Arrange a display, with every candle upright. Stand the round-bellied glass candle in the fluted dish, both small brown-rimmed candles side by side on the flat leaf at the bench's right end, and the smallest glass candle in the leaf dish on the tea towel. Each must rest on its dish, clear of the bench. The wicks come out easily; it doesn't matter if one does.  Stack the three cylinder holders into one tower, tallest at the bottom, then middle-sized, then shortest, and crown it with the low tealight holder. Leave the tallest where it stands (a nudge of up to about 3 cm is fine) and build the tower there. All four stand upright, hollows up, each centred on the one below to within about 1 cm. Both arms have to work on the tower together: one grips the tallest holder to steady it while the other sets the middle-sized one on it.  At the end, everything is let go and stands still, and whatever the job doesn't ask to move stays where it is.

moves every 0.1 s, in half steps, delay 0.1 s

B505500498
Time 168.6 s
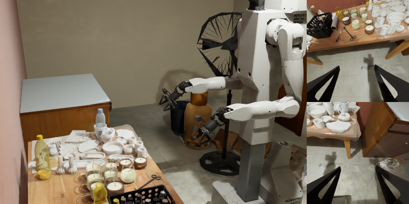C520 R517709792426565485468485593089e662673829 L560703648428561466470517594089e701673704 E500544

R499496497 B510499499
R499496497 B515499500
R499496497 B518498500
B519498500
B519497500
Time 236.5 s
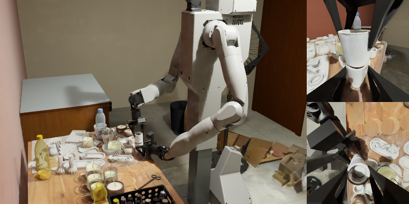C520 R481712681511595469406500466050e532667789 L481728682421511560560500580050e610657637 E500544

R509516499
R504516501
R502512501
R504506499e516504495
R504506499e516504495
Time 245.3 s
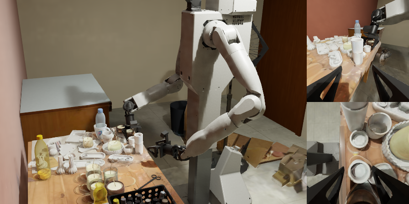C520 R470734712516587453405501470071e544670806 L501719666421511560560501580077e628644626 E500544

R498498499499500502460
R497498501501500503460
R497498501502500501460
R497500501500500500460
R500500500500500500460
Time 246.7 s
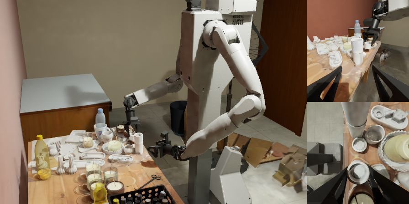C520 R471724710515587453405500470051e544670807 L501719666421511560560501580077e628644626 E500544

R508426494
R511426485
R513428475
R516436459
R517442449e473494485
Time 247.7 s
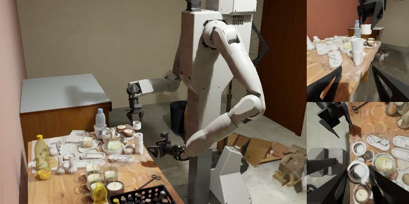C520 R479699693514587453405499470051e539669802 L501719666421511560560501580077e628644626 E500544

R512490456
R511494459
R509494461
R505490466
R505500478
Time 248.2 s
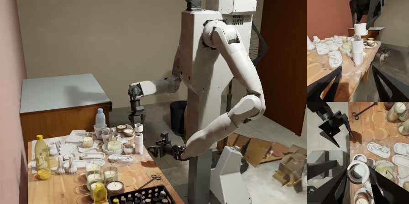C520 R482699684515587454405501470051e538669795 L501719666421511560560501580077e628644626 E500544

R502510488
R502516492
R502516494
R504514493
R504512493e518504485
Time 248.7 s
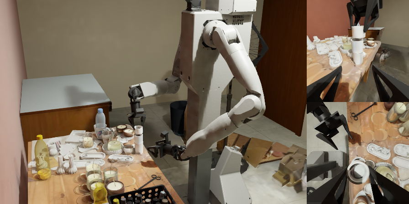C520 R482702682515587454404500470051e539669792 L501719666421511560560501580077e628644626 E500544

R504512493e518504483
R509508490
R506504496
hold
hold
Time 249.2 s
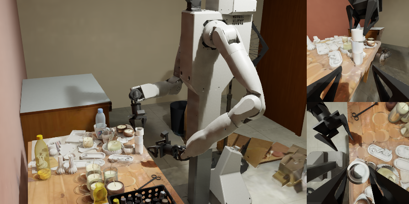C520 R483703680515587453405500470051e541670790 L501719666421511560560501580077e628644626 E500544

hold
R501498498500498500535
R500498500500498500535
R500500500500500500531
R500498500500500500511
hold
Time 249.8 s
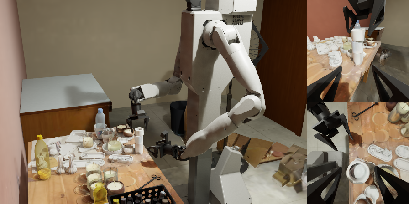C520 R483704680515587453405500469083e542670790 L501719666421511560560501580077e628644626 E500544

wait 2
R497480503492508498500
R496462505485516495500
R497454510480520496500
R506460508480520496500
R511478504489512496500
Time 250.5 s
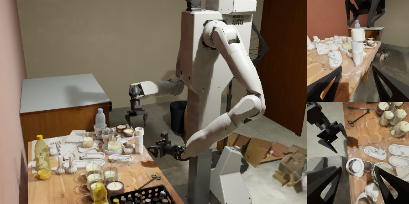C520 R480696682511582443402499479084e546671791 L501719666421511560560501580077e628644626 E500544

R513496498e524504491
R505500497e509500490
R503500497
hold
hold
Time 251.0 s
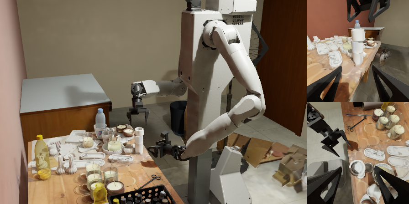C520 R482694681510579440402499483084e551672791 L501719666421511560560501580077e628644626 E500544

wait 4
R496516520494508498500
R492532537488516498500
R496548551484522497493
R506556552485520495493
R504552552485520495492
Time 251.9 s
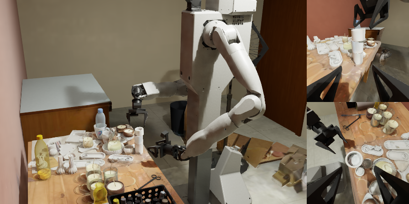C520 R479700689503574433400499494079e560673793 L501719666420511560560501580077e628644626 E500544

R501548549484522497500
R497550541484522499495
R501556534484520499500
R508538515490510499500e527498513
R506538502496506499500e509500511
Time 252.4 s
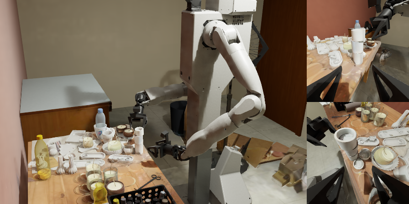C520 R477712700491565424401500512071e575673796 L501719666420511560560501580077e628644626 E500544

R496534494497504501500
R489534494495506503500
R495526496
R499518489e491500503
R500516487e487500506
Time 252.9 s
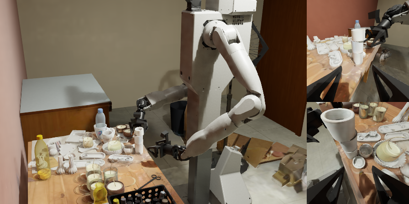C520 R477720700488563423401500516071e577673797 L501719666421511560560501580077e628644626 E500544

R496514488
R494514494
R494510492
R497510491
R497510489
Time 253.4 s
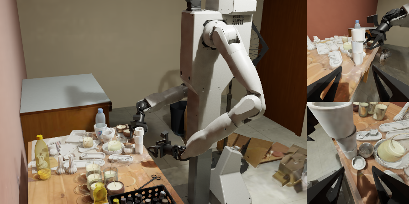C520 R477724699488563423401500516071e575673797 L501719666421511560560501580077e628644626 E500544

R497506491e487500508
R497500491e487500508
R498496493
R495498503
R493498502
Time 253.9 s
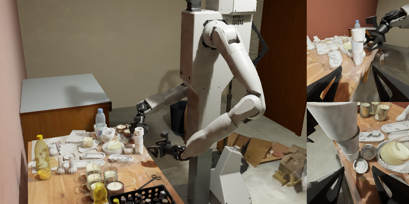C520 R478725696489562422401500515071e574673797 L501719666421511560560501580077e628644626 E500544

R496498501
R496498499
hold
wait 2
R496518492
R494532485
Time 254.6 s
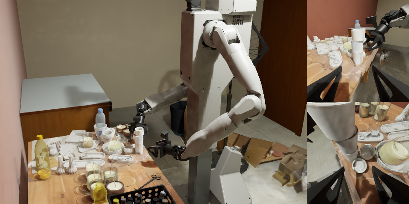C520 R477725697488562423401500515071e573673797 L501719666421511560560501580077e628644626 E500544

R495536484
R498518487
R498514487
R499516489e484500503
R499518489e484500505
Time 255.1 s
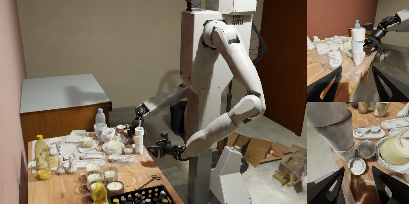C520 R475731695487562423401499516071e571673795 L501719666421511560560501580077e628644626 E500544

R501518492
R497518497
R496514494
R497512491
R500508494
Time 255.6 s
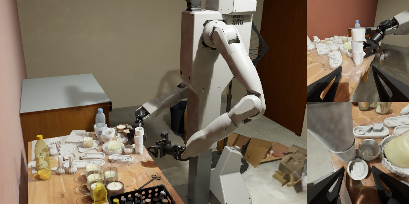C520 R475736693488563423401500515071e568673794 L501719666421511560560501580077e628644626 E500544

R501502496500500500460
R502498494498500499460e496500507
R502498494498500499460e496500507
R501498498500500500460
R502500501500500500460
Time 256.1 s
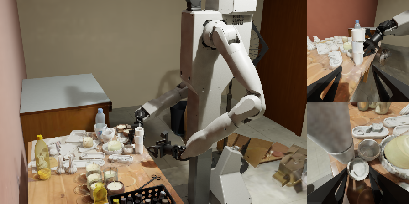C520 R474736692487562422401500516051e567673794 L501719666421511560560501580077e628644626 E500544

R503500499500498500460
hold
hold
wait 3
R503476505
R505452510
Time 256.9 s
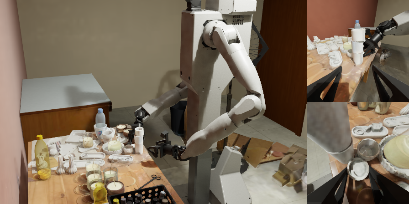C520 R474736693487562423401500516051e567673795 L501719666421511560560501580077e628644626 E500544

R503434516
R505432516
R506436519
R506436519
R506434519
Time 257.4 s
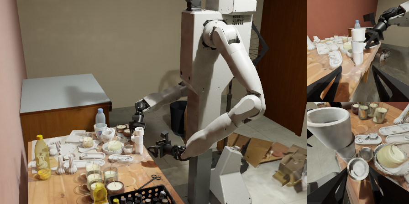C520 R475721695488562422401500515051e570673800 L501719666421511560560501580077e628644626 E500544

R505434518
R505434518
R505434516
R508434509500498500490e490498524
R509432499500496500490e483498520
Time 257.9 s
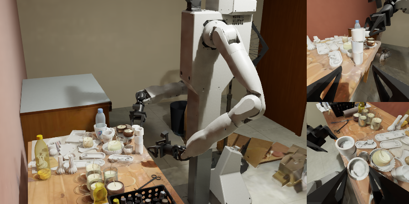C520 R476705699488562422401500515051e570673804 L501719666421511560560501580077e628644626 E500544

R510440482500492500490
R512442462499488502490
R514458444499488502490
R514468439499488502490
R505482460497492501490
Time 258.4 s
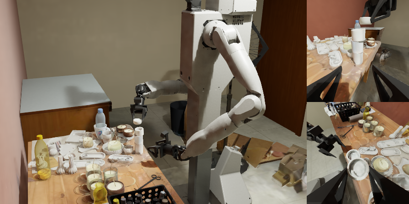C520 R480693692494562422400499508051e565673805 L501719666421511560560501580077e628644626 E500544

R506492464498494499490
R509500465501494498490
R507502465501492498490
R506496470500494500490
R501504484
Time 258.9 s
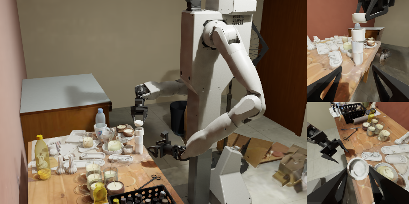C520 R482692683499563422400500501051e561673800 L501719666420511560560501580077e628644626 E500544

R500514494
R504518495
R502518494
R504514495
R504514495
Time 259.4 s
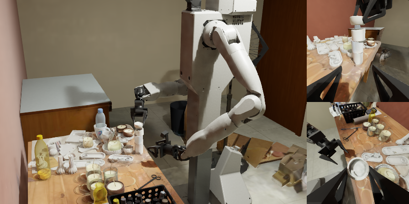C520 R481694682499563422400500501051e560673798 L501719666420511560560501580077e628644626 E500544

R503516497498498499490
R503510497
R503504497
hold
hold
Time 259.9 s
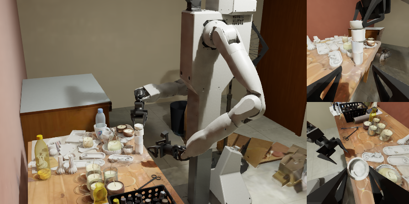C520 R482697681500562422400500500051e560673798 L501719666420511560560501580077e628644626 E500544

R503500499500500500535
R503500499500500500535
R502500501500500500531
R502502501500500500511
hold
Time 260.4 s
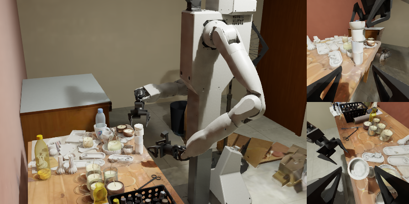C520 R482697681500562422400500500083e560673798 L501719666420511560560501580077e628644626 E500544

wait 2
R499480510
R499462521
R498444533
R498440539
R496448539
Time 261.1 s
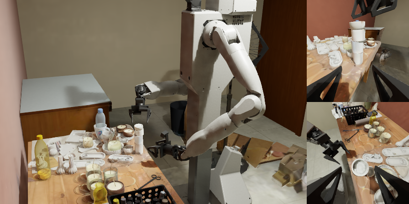C520 R483689684501562421400500499084e560673800 L501719666420511560560501580077e628644626 E500544

R498454533
R500476519
R499492510
R499500504
R499502504
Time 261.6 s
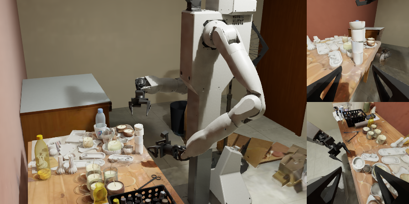C520 R483681688500561421400499499084e559673804 L501719666420511560560501580077e628644626 E500544

R499502504
hold
hold
hold
hold
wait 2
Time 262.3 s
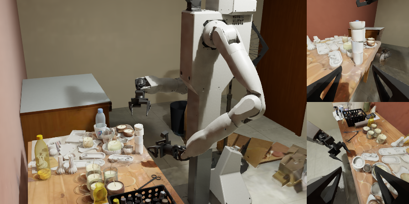C520 R482681689500562421400499499084e559673804 L501719666420511560560501580077e628644626 E500544

hold
hold
hold
hold
hold
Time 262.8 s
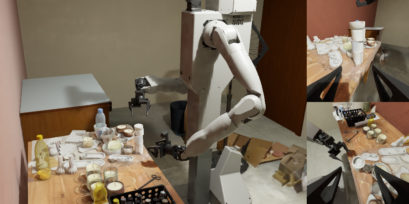C520 R482681689500562421400499499084e559673804 L501719666420511560560501580077e628644626 E500544

hold
hold
hold
hold
hold
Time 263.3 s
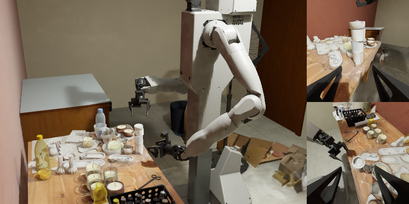C520 R482681689500562421400499499084e559673804 L501719666420511560560501580077e628644626 E500544

done
